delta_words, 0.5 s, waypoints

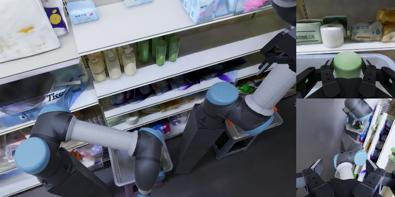R 270 337 236, -1 99 10, -58 -9 81, 85. L 0 1438 505, -25 31 92, 97 0 26, 51. Camera 939, 0 85 52, 100 0 0

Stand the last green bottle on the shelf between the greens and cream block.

R right 0 tipaway 0 L right 13 up 147 away 2 cw 20 close 40
